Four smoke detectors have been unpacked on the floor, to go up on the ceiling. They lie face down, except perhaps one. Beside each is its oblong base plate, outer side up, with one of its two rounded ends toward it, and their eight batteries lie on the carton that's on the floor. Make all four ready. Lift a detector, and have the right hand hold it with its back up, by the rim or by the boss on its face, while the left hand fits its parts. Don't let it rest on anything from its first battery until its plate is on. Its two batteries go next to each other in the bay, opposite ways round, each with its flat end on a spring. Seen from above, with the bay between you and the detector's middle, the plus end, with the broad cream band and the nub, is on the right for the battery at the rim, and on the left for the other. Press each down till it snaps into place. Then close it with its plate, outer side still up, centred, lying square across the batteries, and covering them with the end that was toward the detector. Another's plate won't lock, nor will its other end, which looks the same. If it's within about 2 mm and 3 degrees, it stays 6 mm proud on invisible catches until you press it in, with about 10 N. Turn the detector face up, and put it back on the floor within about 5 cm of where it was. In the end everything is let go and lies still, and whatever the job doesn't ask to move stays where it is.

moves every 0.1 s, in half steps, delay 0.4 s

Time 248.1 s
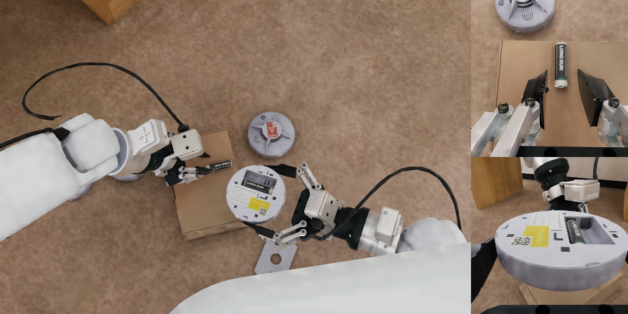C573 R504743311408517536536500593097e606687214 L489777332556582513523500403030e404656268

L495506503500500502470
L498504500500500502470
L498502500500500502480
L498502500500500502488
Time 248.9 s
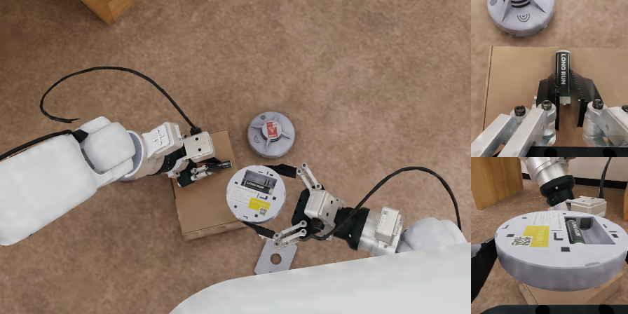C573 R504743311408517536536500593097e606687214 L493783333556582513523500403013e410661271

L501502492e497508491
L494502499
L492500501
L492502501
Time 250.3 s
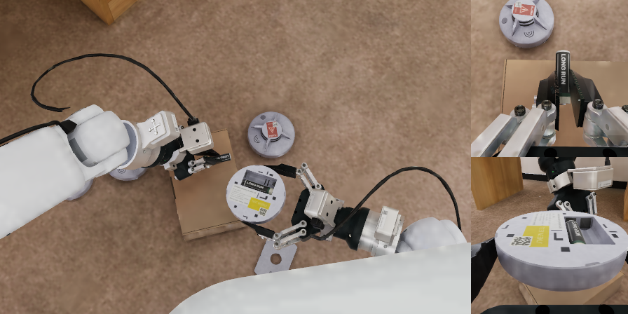C573 R504743311408517536536500593097e606687214 L493771333557581511521499402013e403655269

L496454497499516492490
L497454495499516490490
L503440480498524486490
L497454495499514490490e495496495
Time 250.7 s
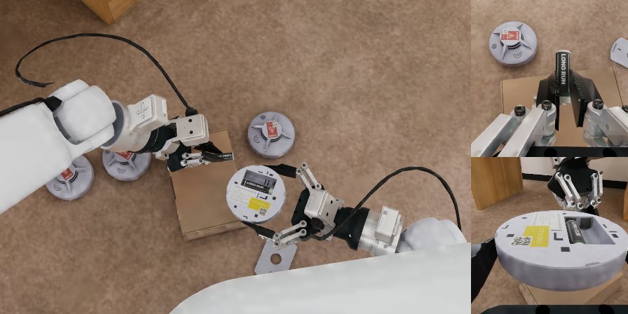C573 R504743311408517536536500593097e606687214 L494759331564577499504495400013e402650271

R483502506 L499454494500514488490e495502493
R466506513 L503442478498520484490
R470502512 L501456492500514488490
R476502511 L501460496502512488490
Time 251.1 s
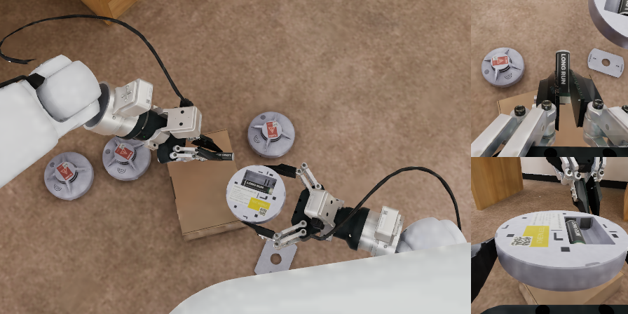C573 R504743311408517536536500593097e606687214 L494750328569572489491494401013e401647272

R478504511 L502460486500514486490
R474502510 L506458489500512488490
R480502509 L503472494501508492490
R485502508 L505494495501508492490
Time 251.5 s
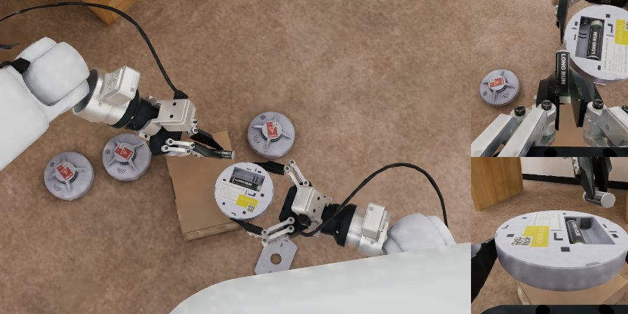C573 R499744312408517535536500593097e603689215 L495740326573565481479495402013e400646271

R485502508 L507510493501506492490
R485502506 L507518493501504494490
R487502504 L505514493
R489502504 L507512495499504496490
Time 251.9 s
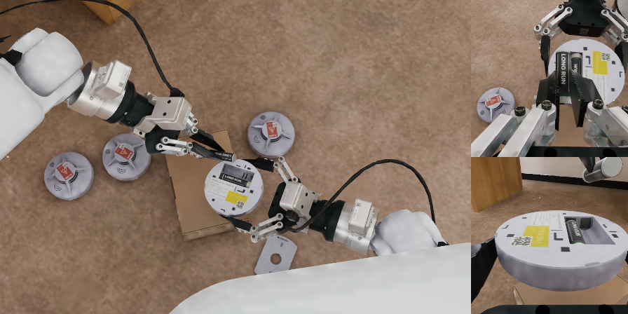C573 R495745314408517535536500593097e600691217 L495733323576559474470497405013e400646272

R491502507 L507512495499504496490
R489502506 L507514497501504496490
R493502505 L505508497
R496500501 L504504499
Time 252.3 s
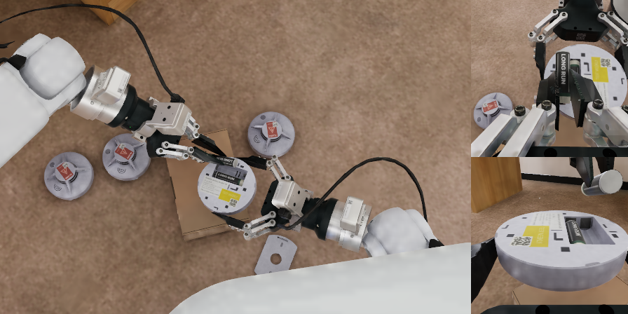C573 R492745315408517536536500593097e598693219 L496735321578556472466499406013e403648272

hold
hold
L504500499
L504500499
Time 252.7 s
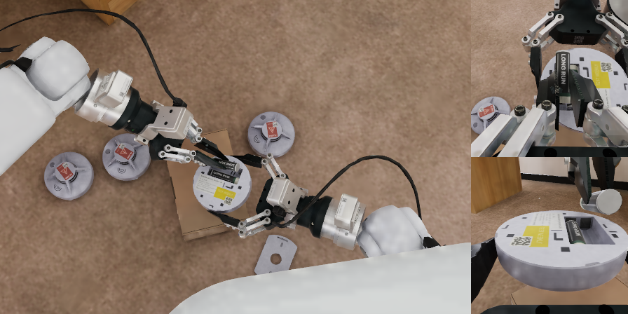C573 R490746316408517536536500593097e596693219 L497737320578554470464500407013e405650273

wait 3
L502506500
L502514498498500500490
L500520498
L498520500
L496514499
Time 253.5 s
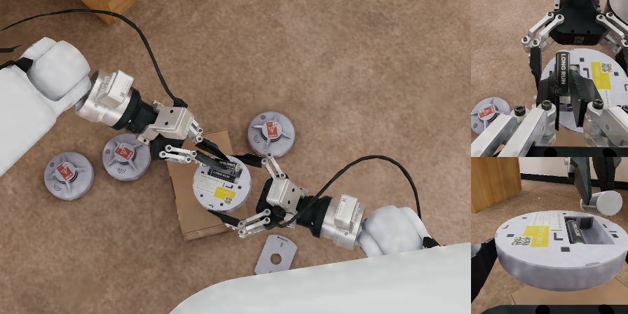C573 R490746316408517536536500593097e596693219 L497738320578554470464500407013e405651274

L496510499
L496506499500502500514
L496502499500502500508
L498502500500500500505
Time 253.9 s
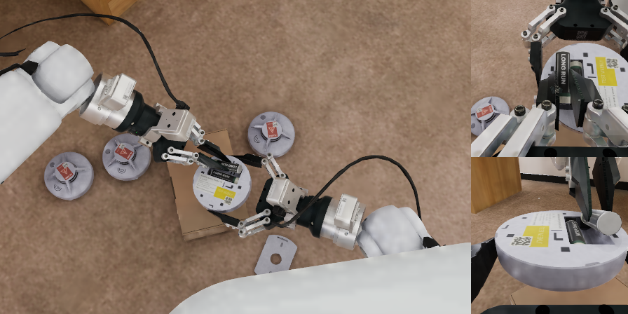C573 R490746316408517536536500593097e596693219 L498741320579554469464499407013e407652274

hold
hold
hold
hold
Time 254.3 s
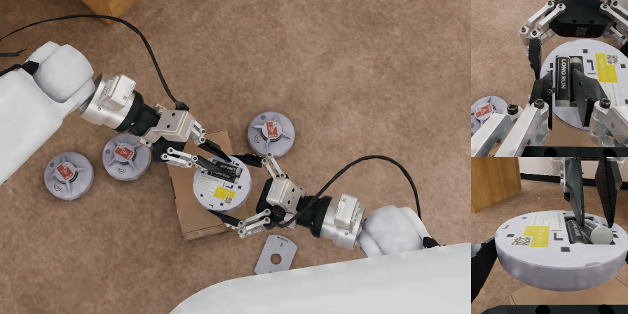C573 R490746316408517536536500593097e596693219 L497742320578554469463500407021e407653275

hold
L500492498504500513500
L505484497510500528500
L507480495514502530488
L511486492512504528488
L507502491506504515492
L507508493
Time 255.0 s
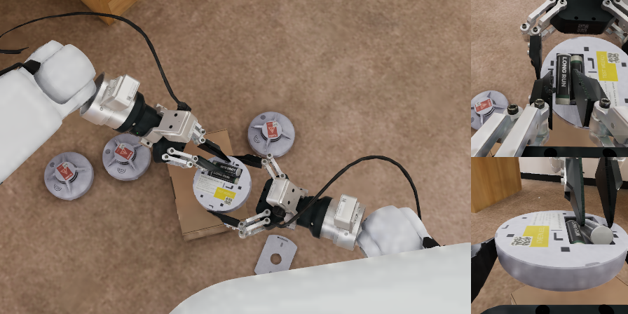C573 R490746316408517536536500593097e596693219 L497742321575560471465499406021e406650274

L501514496
L503512496
L501514494
L501516492
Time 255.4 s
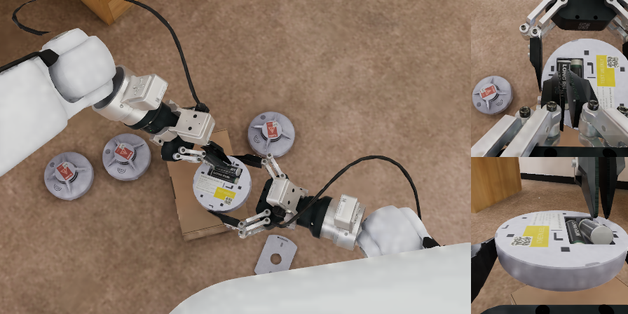C573 R490746316408517536536500593097e596693219 L498740320564572474464499407008e402643275

R500496502 L501518492
R500494502 L499522492
R498494502 L499522492
R498492502 L497518491
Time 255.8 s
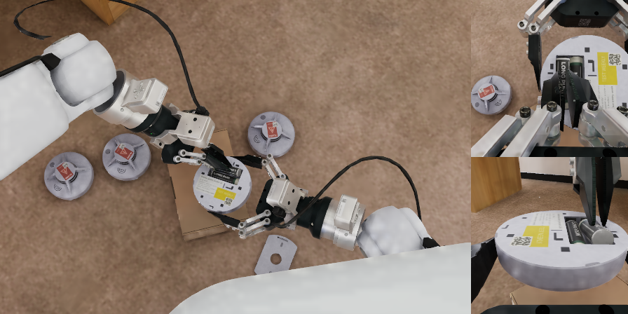C573 R490747316408518536536500593097e596693219 L498742320564572475464500407008e403644275

R498494502 L497512491
R498494502 L497512491
R498494502 L497512491
R498494502 L497510491
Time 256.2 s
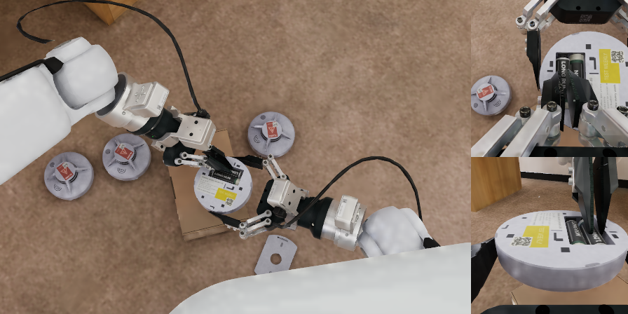C573 R491747316408518536536500593097e597693219 L498744320565572475464500407008e403645275

R498496502 L497510491
R498496502 L497512491
R498496502 L497512491
R498496502 L493482495
R498496502 L490452497
L490434497
R538514487 L509456483502490502540
R565512473495502495490 L522482475505480507540
R577506469 L529494454503480507540
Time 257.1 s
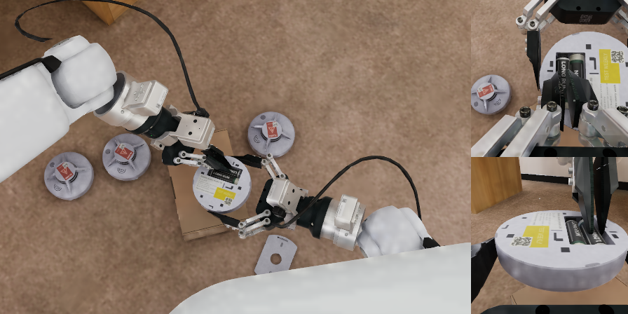C573 R490746316408517536536500593097e596693219 L498743320564572475464500407008e403645275

R574500466498502498490 L534496450501480504540e472510455
R574500466 L529500452502480502530e474516456
R572500464496502497490 L533498456504480503517
R573496468 L532500458503478505505
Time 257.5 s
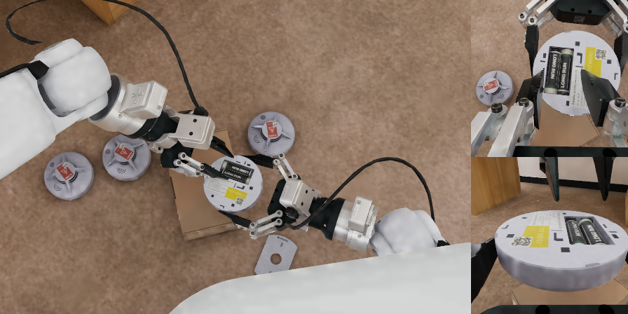C573 R496743314408516537537500593097e601691217 L499735317563575483474500403043e396640269

R571490468499502496490 L535498455502478502500
R571488470 L533498452502478500500
R567482470498504498490 L531500456502478502500
R567478472 L533502454500478502500
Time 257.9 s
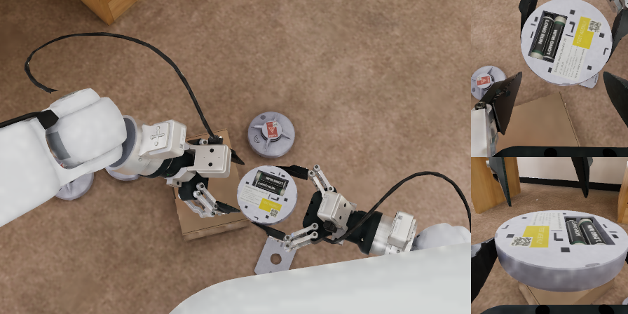C573 R508740310409516538538500592097e608685211 L503736310562578493488501401077e391641262

R565476471 L533500456500478500500
R564472475497502495490 L529508456498478502500
R562470475 L529516458498476502500
R560468475 L532516460498476502500
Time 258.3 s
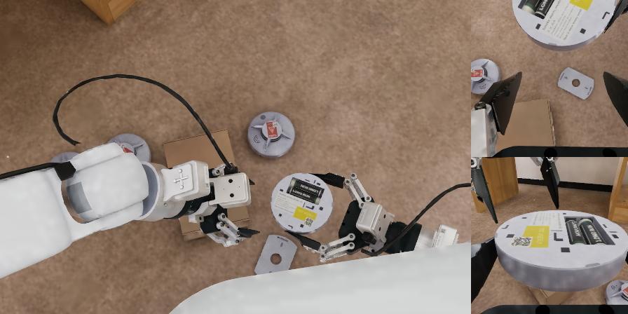C573 R523734305410515540541500591097e617676205 L510737301560580507509503400078e389646255

R560468475498502498490 L528524464496478501500e518536499
R560466477e519448466 L524532475496478501500e521532505
R560468475496502497490e515448466 L516542474493478503500
R541484486 L511556479491474505500
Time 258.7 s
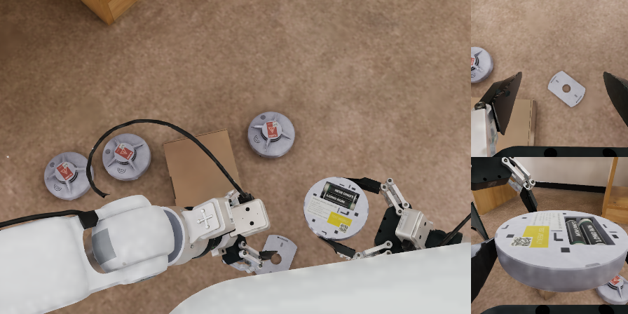C573 R535726301411516542542500591097e625665200 L515741294556581518527503404078e391653250

R516504488 L507566491491468507500
R503508492 L505542497493480503500e524522514
R503508494 L502542498491480505500e525516524
R503508494e486510488 L495560507491472509500
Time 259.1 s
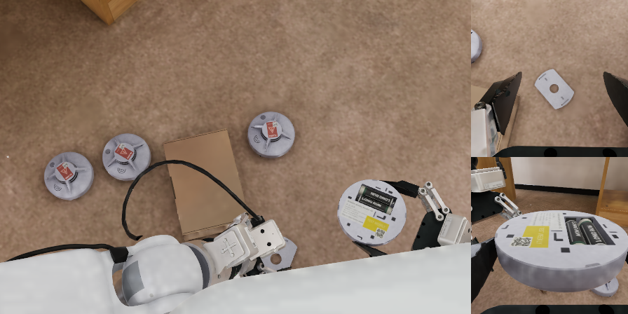C573 R546718298411516543544500590097e629656195 L518748288550583524543500410078e395661250

R505508495e484512485 L503570496488468510500
R504504501 L497570504488466512500
R502504500 L503566505486468510500e554538516
R502504498 L499568504486468512500e555530526
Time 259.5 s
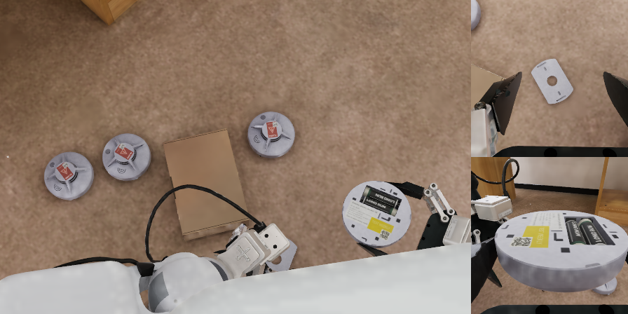C573 R546718297411516543544500590097e629655194 L519759288542586528560497420078e402669250

L497562508490472513500
Re483512489 L499554504490474511500
Re483514489 L497542504493480509500
L501532506497486506500e531508521
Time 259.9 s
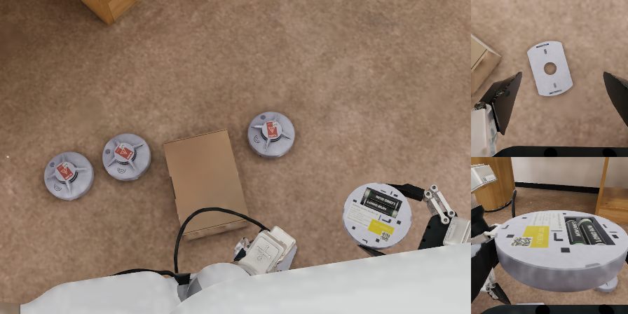C573 R547718297411517543544501590097e627656193 L519773288528592527578495437078e412679249

L499528504497488506500e524502526
L497522506497492506500
L501518506497494504500
L499516504500494502500
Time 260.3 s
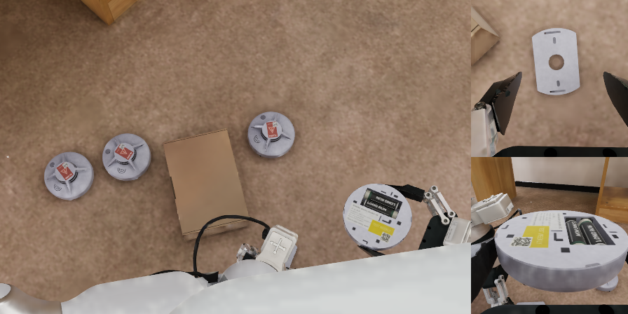C573 R547719297411517543544501590097e626658191 L519783288517595525587497451078e422685250

Re485510492 L501514504500494502500
Re485512492 L500514502e514498516
L503512505498494502500e513498518
L501510504
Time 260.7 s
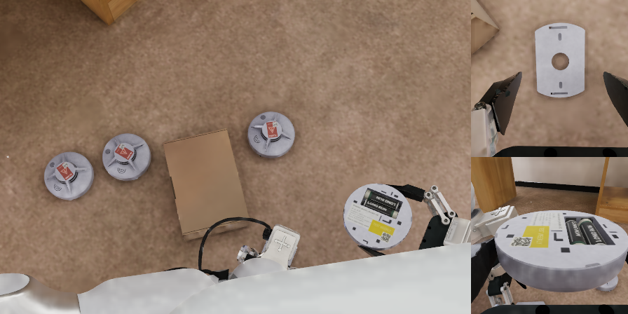C573 R547719297411517543544501590097e625658191 L519788288513596524590499457078e426686253

L503504505
hold
hold
hold
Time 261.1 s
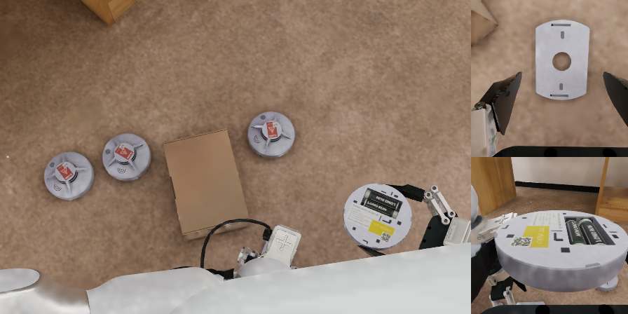C573 R547719297411517543544501590097e624659190 L519791289510597524592500460078e428687254

hold
hold
hold
hold
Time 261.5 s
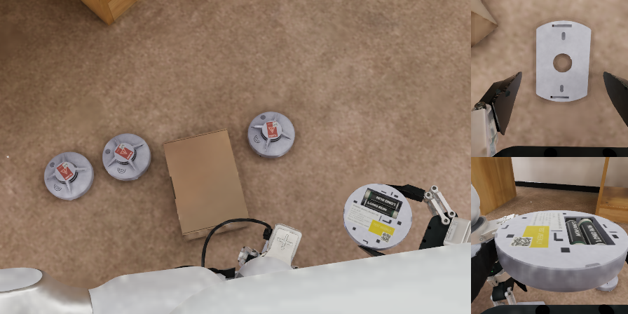C573 R547719297411517543544501590097e624659190 L519791289510597524592500460078e429687255

L502516502
L505534507
L501540508
L497538506
L497526504
L498518500
L498508500502500500460
L498504498500500500460
